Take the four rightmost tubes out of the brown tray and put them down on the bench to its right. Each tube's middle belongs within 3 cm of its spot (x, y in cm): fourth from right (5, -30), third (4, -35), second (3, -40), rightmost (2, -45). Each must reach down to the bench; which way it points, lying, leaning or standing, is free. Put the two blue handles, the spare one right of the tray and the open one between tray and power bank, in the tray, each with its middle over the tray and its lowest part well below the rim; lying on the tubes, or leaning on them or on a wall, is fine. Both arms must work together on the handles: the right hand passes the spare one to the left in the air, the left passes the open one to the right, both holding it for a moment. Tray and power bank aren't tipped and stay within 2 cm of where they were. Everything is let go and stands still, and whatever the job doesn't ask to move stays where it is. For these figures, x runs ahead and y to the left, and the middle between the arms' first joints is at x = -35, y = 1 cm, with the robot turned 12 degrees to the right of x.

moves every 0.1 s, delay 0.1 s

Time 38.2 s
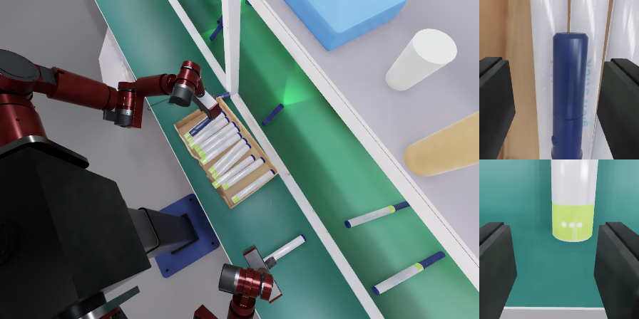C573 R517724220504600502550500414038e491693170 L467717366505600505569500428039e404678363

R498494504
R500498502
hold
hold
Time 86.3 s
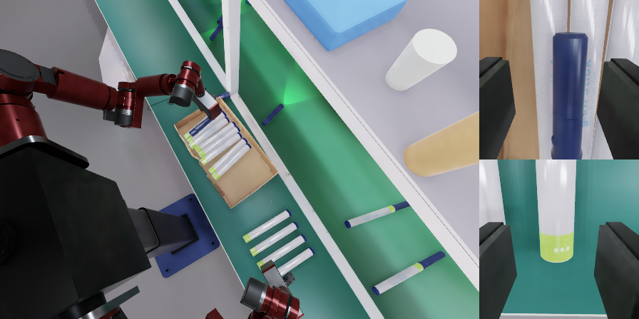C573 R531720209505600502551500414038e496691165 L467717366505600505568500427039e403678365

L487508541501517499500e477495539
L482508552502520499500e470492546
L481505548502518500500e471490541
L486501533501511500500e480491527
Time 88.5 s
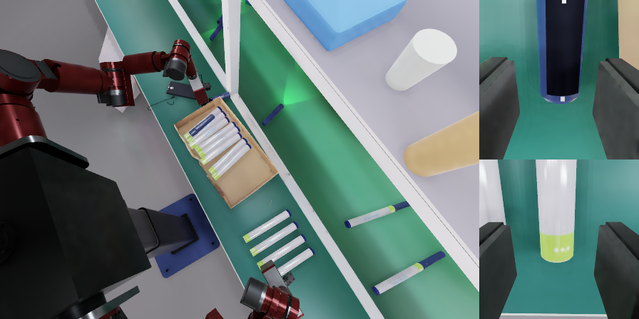C573 R531720209505600502551500414038e496691165 L459729387511599493538490408034e388677383

L501505500
L500504500
L500504499
L501503499
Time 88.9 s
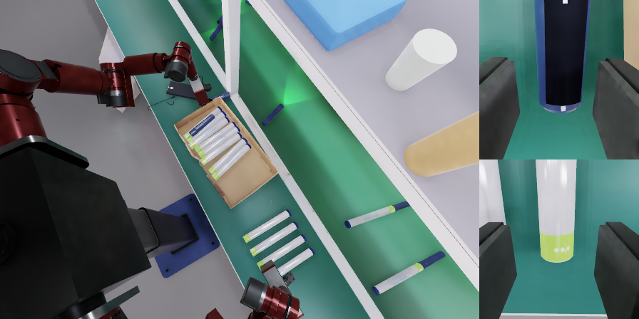C573 R531720209505600502551500414038e496691165 L460731387511599493538490408034e388677382

L501502500
L500502500
L500503500
L501503499
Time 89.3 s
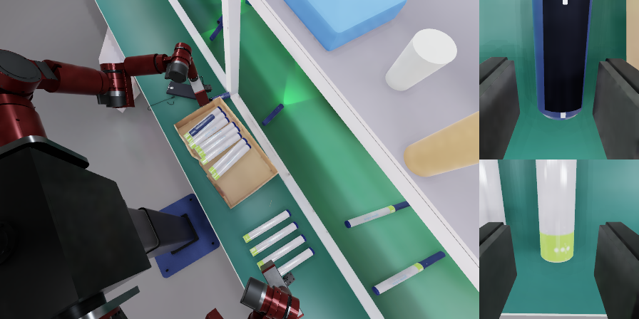C573 R531720209505600502551500414038e496691165 L460732387511599493538490408034e388677382

L501502499
L500502500
L500503500
L500503500
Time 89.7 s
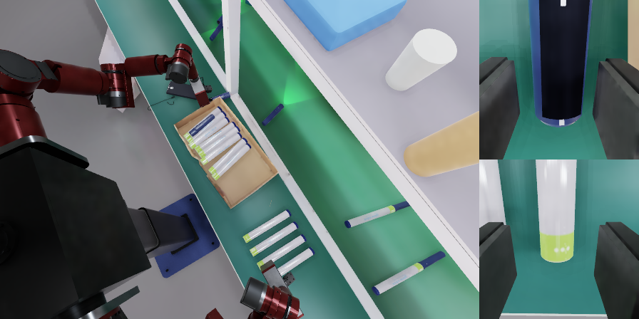C573 R531720209505600502551500414038e496691165 L460733387511599493538490408034e388678382

L500502500
L501502499
L501503499
L500502500
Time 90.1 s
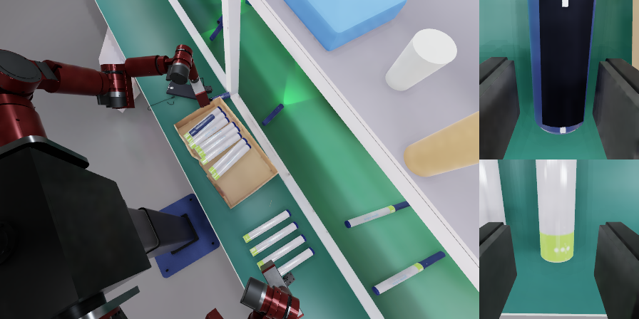C573 R531720209505600502551500414038e496691165 L460734387511599493538490408034e388678382

hold
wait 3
L500500500500500500495
L500500500500500500495
L500500500500500500490
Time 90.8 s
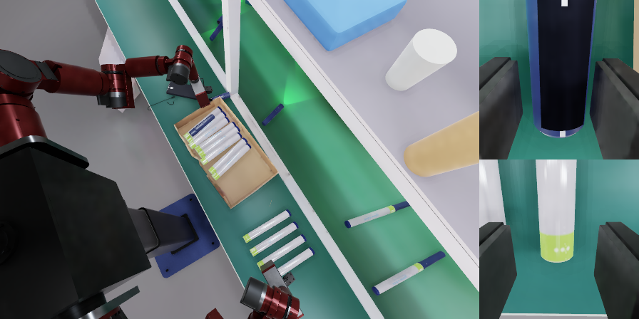C573 R531720209505600502551500414038e496691165 L460734387511599493538490408031e388678382

L500500500500500500490
L500500500500500500490
L500500500500500500495
L500500500500500500495
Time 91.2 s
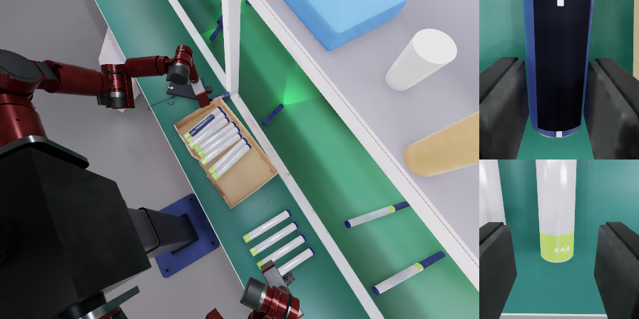C573 R531720209505600502551500414038e496691165 L460734387511599493538490408026e388678382

L499495500500500500495
L497490500500500500505
L497487501
L497487501
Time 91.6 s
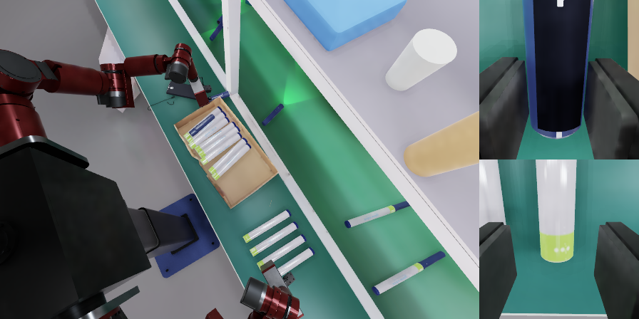C573 R531720209505600502551500414038e496691165 L459731387510599493538490408026e387678382

L498487501
L498487501
L498487501
L498487501
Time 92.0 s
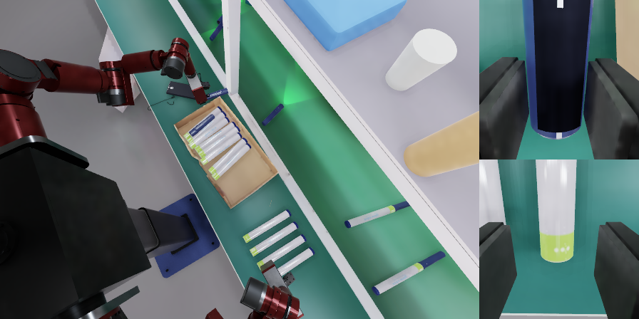C573 R531720209505600502551500414038e496691165 L458726387510599493538490408026e387676384

L498487501
L498487501
L498487501
L498487501
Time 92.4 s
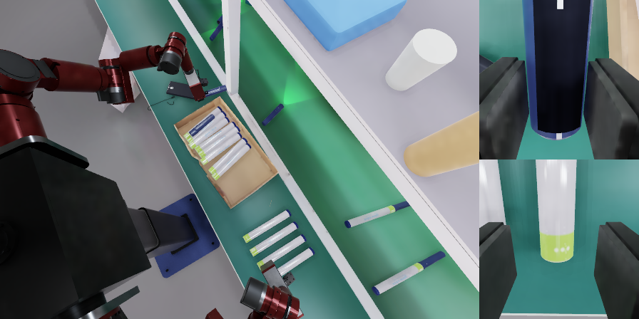C573 R531720209505600502551500414038e496691165 L457721388510599493538490408026e387675385

L498486501
L498486501
L500492501
L501498500
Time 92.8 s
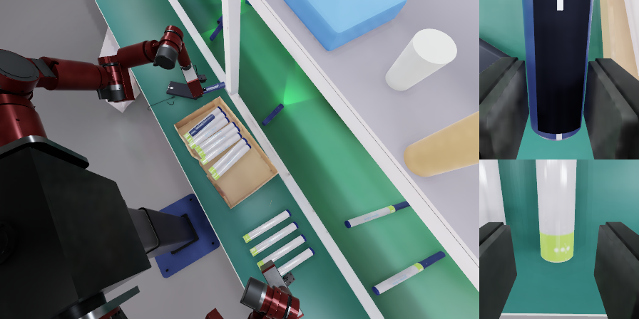C573 R531720209505600502551500414038e496691165 L456716388510599493538490408026e388673386

hold
hold
L504501492499500499500e501502498
L513505468496500497500e504508491
L522508437493500494500e507515482
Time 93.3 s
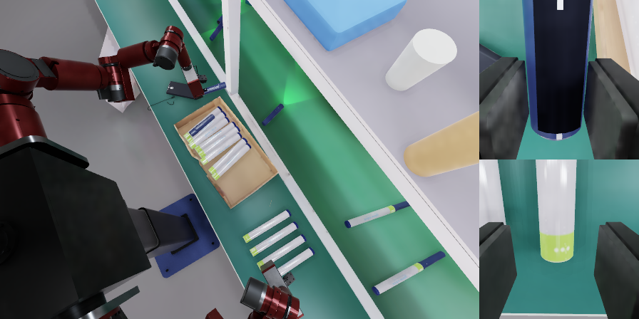C573 R531720209505600502551500414038e496691165 L458716385512599492538488408026e388674384

L526506410489500491500e509520474
L524500390484500490500e510523468
L517491379480500491500e510523464
L508481381478500493500e509520463
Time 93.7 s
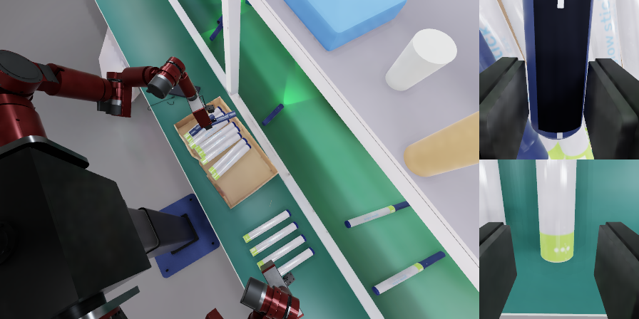C573 R531720209505600502551500414038e496691165 L469716345525593474537466413026e392682374

L499475393478501495500e507517466
L494474417481501497500e504513473
L495482451488501498500e502507483
L498493481496500499500e501503494
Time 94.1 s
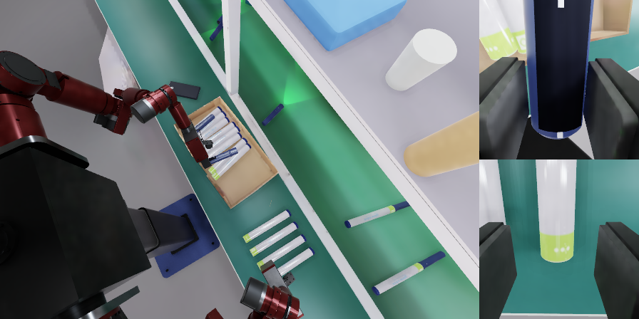C573 R531720209505600502551500414038e496691165 L469707306532580449533440427026e395688362

L499499496
hold
hold
hold
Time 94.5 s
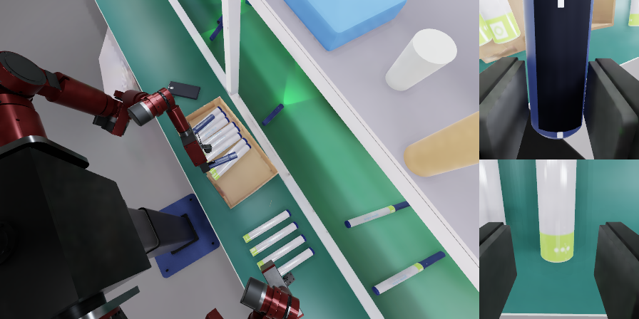C573 R531720209505600502551500414038e495691165 L469706303532579447533439428026e395689361

R499500508502500500500e499500504
R496501532506502499500e497500514
R490501562511504499500e493499527
R481498587515504499500e488498538
R471492604519504500500e483496545
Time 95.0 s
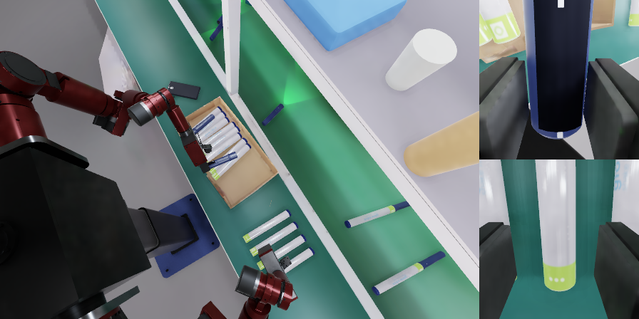C573 R528721228506599515546510412038e493690173 L469706303532579447533439428026e395689361

R461484614521504501500e479493549
R450474616522504503500e475490550
R443466610522503504500e473488547
R440462597521502505500e472486541
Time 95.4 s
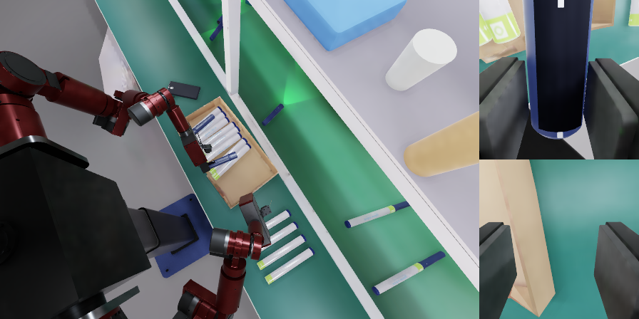C573 R510712275506589544539539416038e484687192 L469706303532579447533439428026e395689361

R443463579518501505500e475487533
R453468558514500505500e480489525
R470480533508500503500e487493515
R488492512e495497506
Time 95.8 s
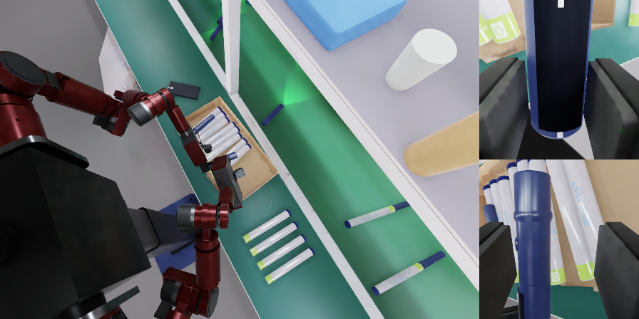C573 R489699304501577564533560427038e475683204 L469706303532579447533439428026e395689361

R497498502
hold
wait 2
R499504503
R498508505500499501500
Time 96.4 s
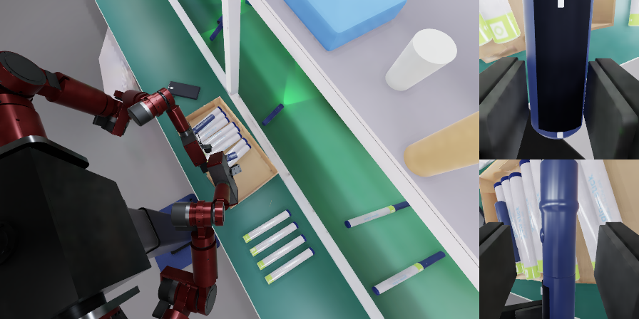C573 R487698306501576565533562428038e474682205 L469706303532579448533439428026e395689361

R498508504
R498507503e510498497
R497506504e512497497
R501506502499499499500
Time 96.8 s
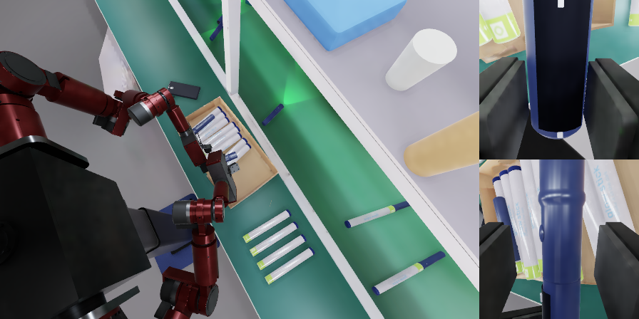C573 R486701308499576565533562429038e475682205 L469706303532579448533439428026e395689361

R500505502
R499505503
R498505503
R498504502e508497498
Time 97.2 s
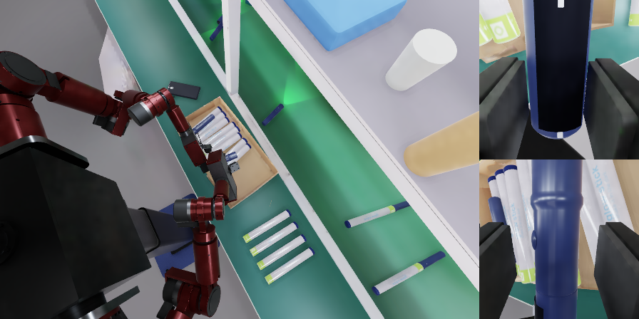C573 R485703309499576565533561429038e476681205 L469706303532579448533439428026e395689361

R499504502e510496498
R502504501
R500503501
R499502501499500501500
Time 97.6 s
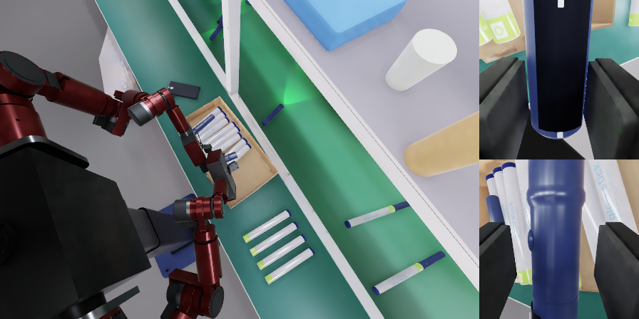C573 R485704310499576565534561429038e478681204 L469706303532579448533439428026e395689361

R499502502
R499501502
R499502501e508498497
R499502501e509498497
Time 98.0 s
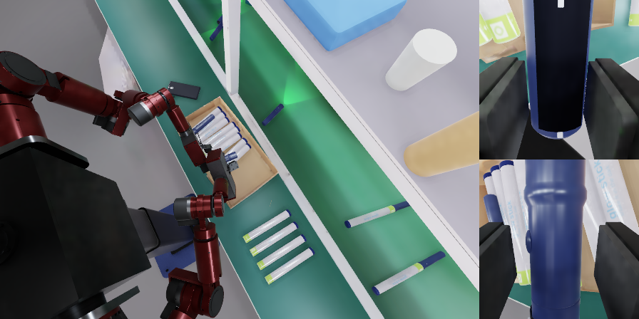C573 R484705311498577564533561428038e478680205 L469706303532579448533439428026e395689361

R502502500
R500502501
R500502501
R499502501
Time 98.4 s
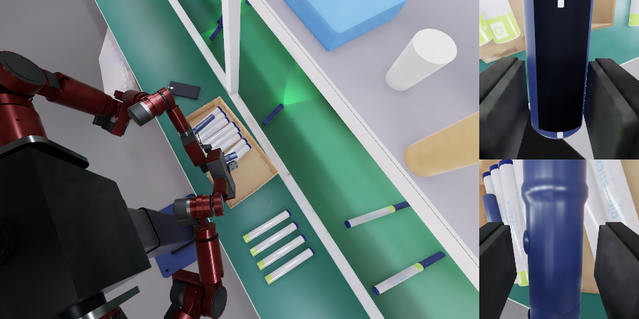C573 R484706311498577564533561428038e480680204 L469706303532579448533439428026e395689361

R499502501
R499502502e506498498
R499502502e506498498
R502502500
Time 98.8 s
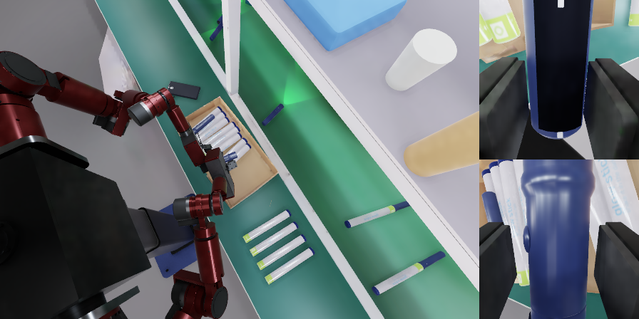C573 R483707312498577564533561428038e481679204 L469706303532579448533439428026e395689361

hold
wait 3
R500500500500500500495
R500500500500500500495
R500500500500500500490
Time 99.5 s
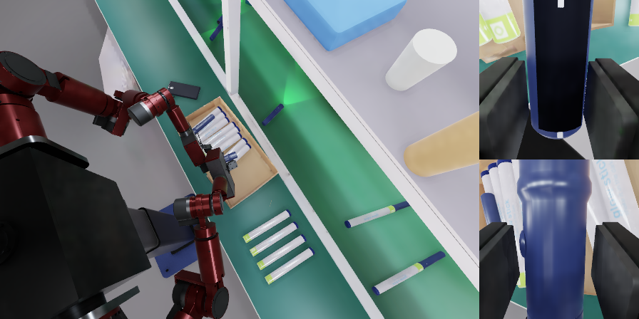C573 R484707312498577564533561428034e481679204 L469706303532579448533439428026e395689361

R500500500500500500490
R500500500500500500490
R500500500500500500490
R500500500500500500495
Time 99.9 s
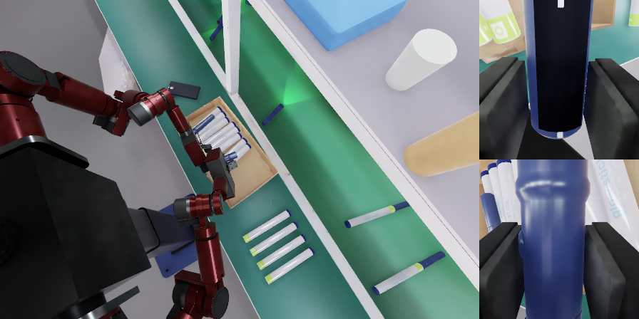C573 R484707312498577564533561428026e481679204 L469706303532579448533439428026e395689361

R500500500500500500495
R500500500500500500495
R500500500500500500505
hold
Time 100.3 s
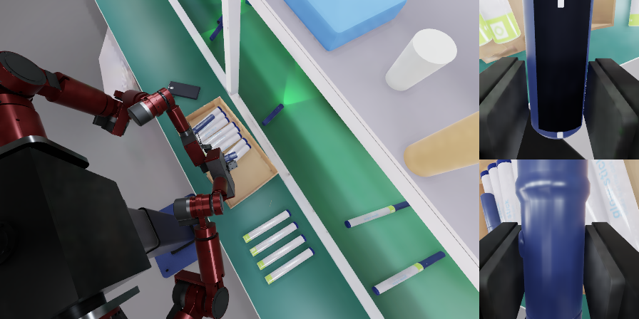C573 R484707312498577564533561428026e481679204 L469706303532579448533439428026e395689361

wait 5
L500500500500500500514
L500500500500500500513
hold
hold
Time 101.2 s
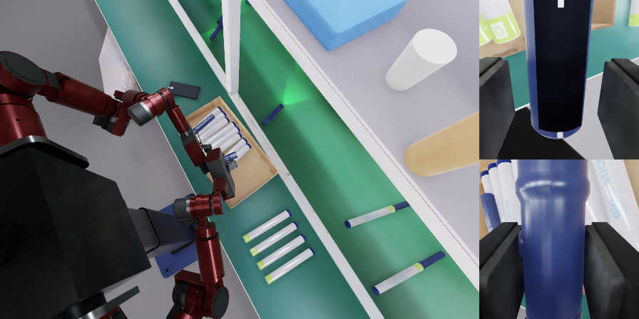C573 R484707312498577564533561428026e481679204 L469706303532579448533439428039e395689361

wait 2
L499496503
L497493505
L497492506
L497492506
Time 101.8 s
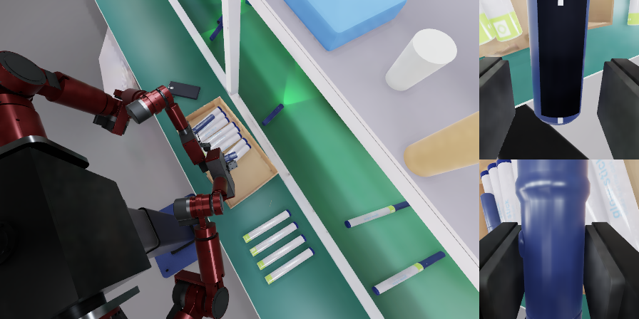C573 R484707312498577564533561428026e481679204 L468704305532579447533439428039e395688362

L497491506
L497491506
L497492506
L497493507
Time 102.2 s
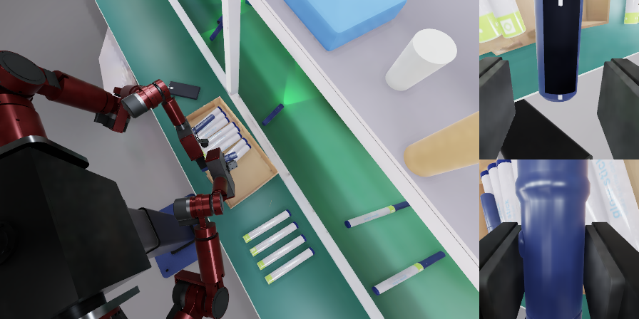C573 R484707312498577564533561428026e481679204 L467701307532579447533439428039e395687363

L499496505
L500499502
hold
hold
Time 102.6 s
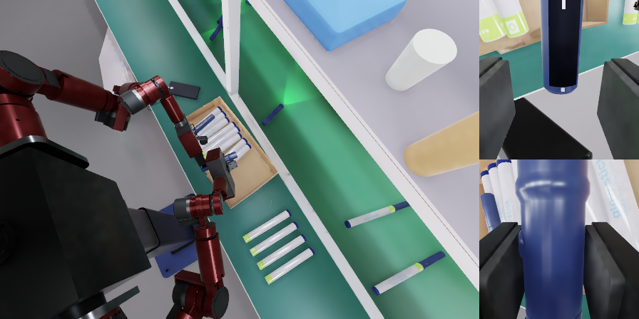C573 R484707312498577564533561428026e481679204 L466699309532579447533439428039e395686365

R500504500499499499500e500499501
R502514498493497495500e500493507
R507525495487494491500e499485515
R512529492482492488500e498479519
R519529486479492487500e496475522
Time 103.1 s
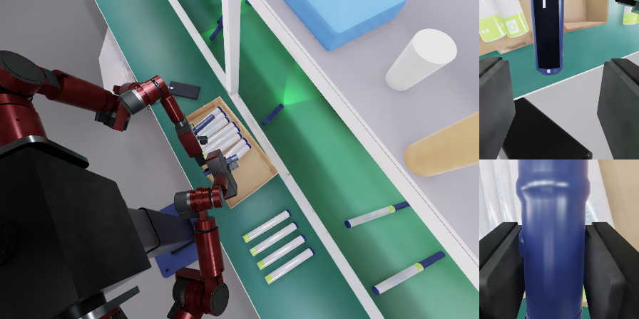C573 R486716310502585553543547423026e481675208 L466699309532579447533439428039e395686365

R526524481479493486500e494474522
R530516478480494487500e493475520
R530507478482496488500e493476518
R525501482486498491500e494480514
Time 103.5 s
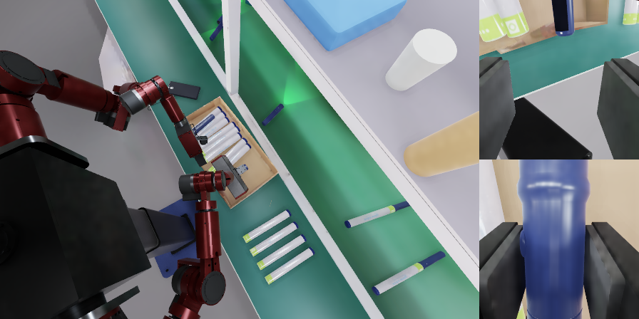C573 R497725301516595525557512419026e479665216 L466699309532579447533439428039e395686365

R516498489492499495500e496488508
R506497497498500498500e498496503
hold
hold
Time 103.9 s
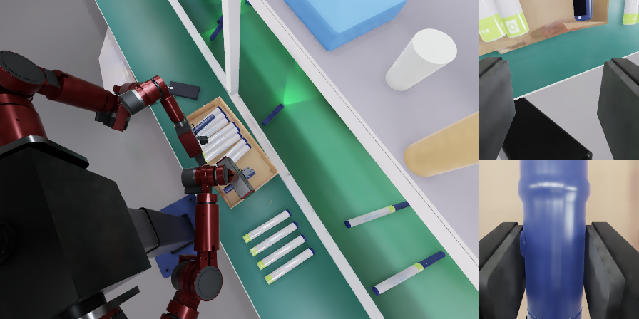C573 R503725297522596516558500419026e477661219 L466699309532579447533439428039e395686365

hold
hold
R500504500
R500507500
R500507499
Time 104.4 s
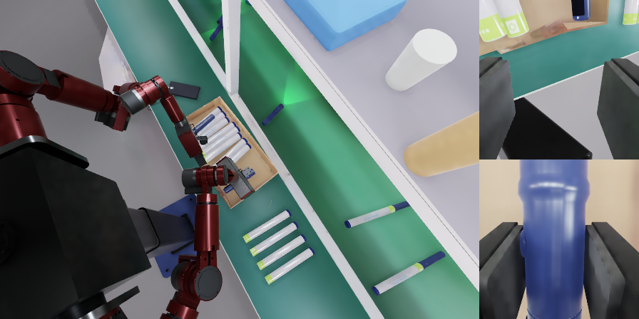C573 R503726297522596516558500419026e477661219 L466699309532579448533439428039e395686365

R500506499499499500500
R500506500
R499505501
R499504500
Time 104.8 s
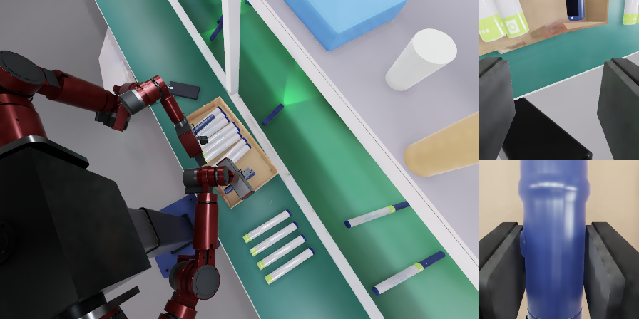C573 R503729297522596516559500419026e475661220 L466699309532579448533439428039e395686365

R500504500
R500504500
R499504500
R500503500
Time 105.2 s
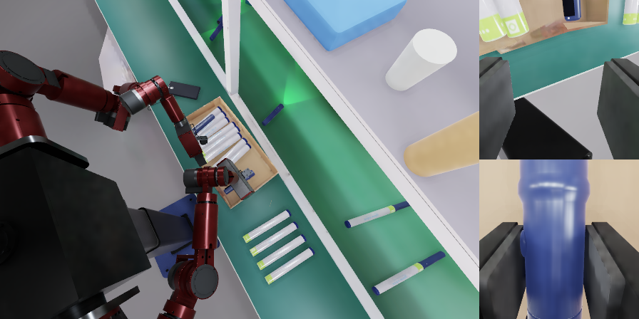C573 R503730297522596516559500419026e474661220 L466699309532579448533439428039e395686365

R500502500e504499499
R500502500e505499498
R503502499
R501502500
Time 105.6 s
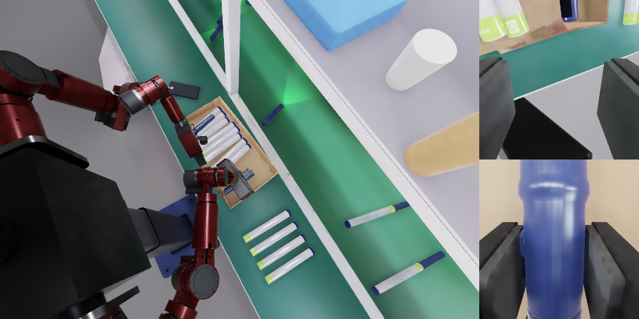C573 R503731297522596516559500419026e475661220 L466699309532579448533439428039e395686365

R500503500
R499503500
R499502500
R500502500
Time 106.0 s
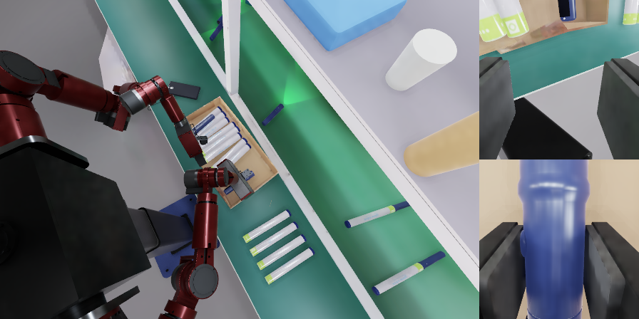C573 R503733297522596516559500419026e474661220 L466699309532579448533439428039e395686365

R500503500
R500503500
R500502500
R500501500
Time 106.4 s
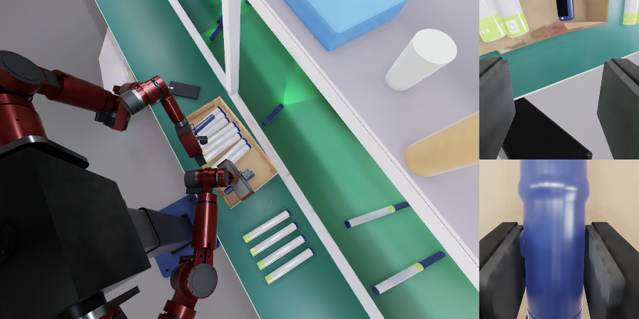C573 R503734297522596516559500419026e474661220 L466699309532579448533439428039e395686365

hold
hold
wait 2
R499501500500500499514
R500501500500500499512
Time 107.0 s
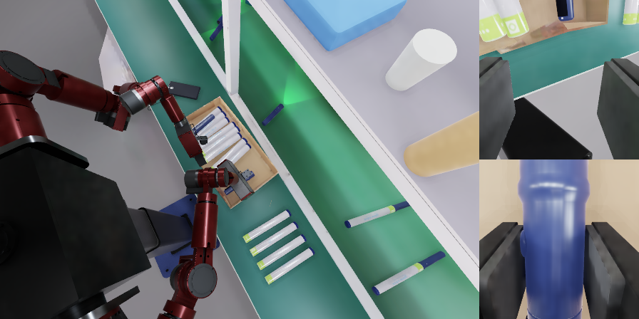C573 R503734297522596516559499419030e474661220 L466699309532579448533439428039e395686365

hold
hold
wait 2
R500495500
R500490500
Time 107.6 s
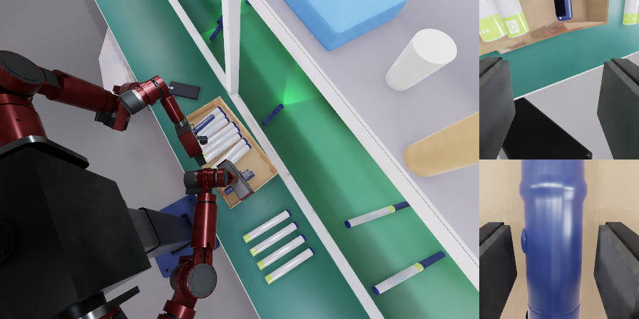C573 R503734297523596515559499419038e474661220 L466699309532579448533439428039e395686365

R500488500
R500488500
R501488500
R501488501
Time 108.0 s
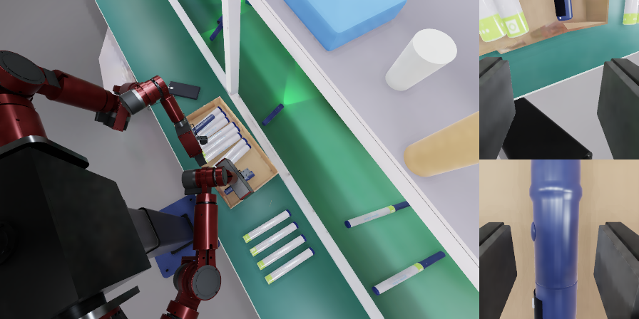C573 R502729297523596515559499419038e476661219 L466699309532579448533439428039e395686365

R501488501
R501488500
R501488500
R501488500
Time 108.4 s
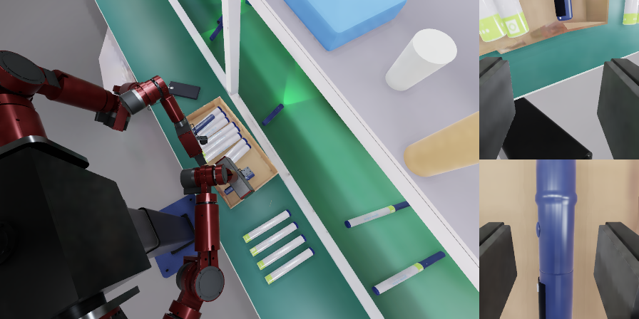C573 R503724297523596515559499419038e478659219 L466699309532579448533439428039e395686365

R500488501
R500488501
R500493500
R501498500
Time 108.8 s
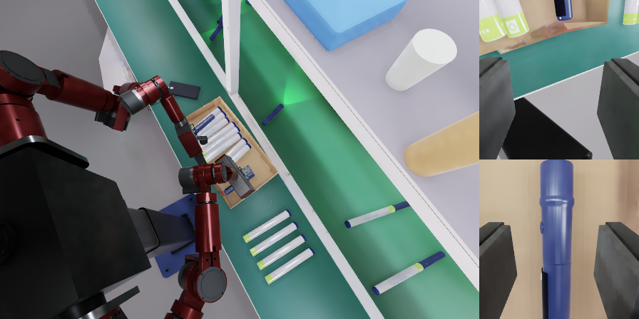C573 R503719297523596515559499419038e480658219 L466699309532579448533439428039e395686365

hold
hold
hold
hold
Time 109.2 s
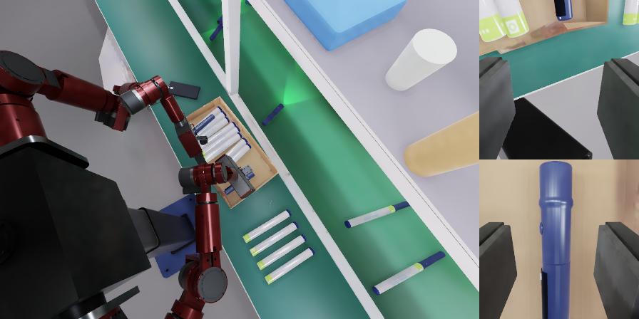C573 R503719297523596515559499419038e480658219 L466699309532579448533439428039e395686365

hold
hold
hold
hold
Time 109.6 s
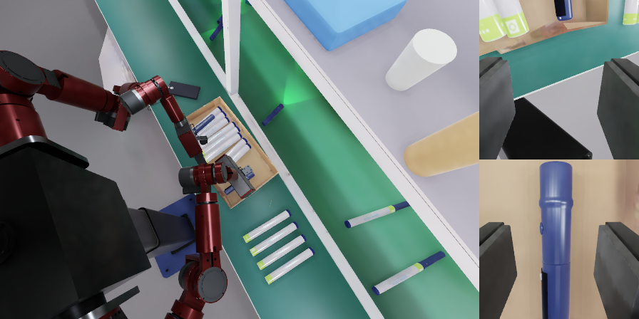C573 R503719297523596516559499419038e480658219 L466699309532579448533439428039e395686365

hold
hold
hold
hold
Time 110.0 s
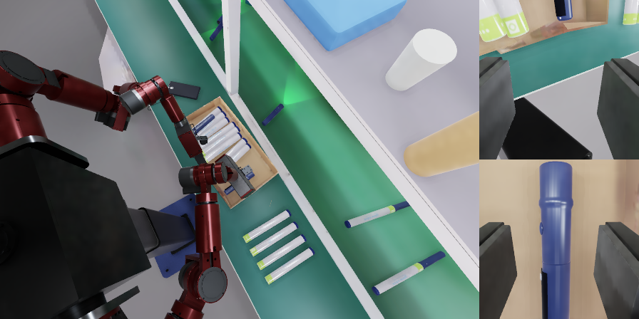C573 R503719297523596516559499419038e480658219 L466699309532579448533439428039e395686365

done
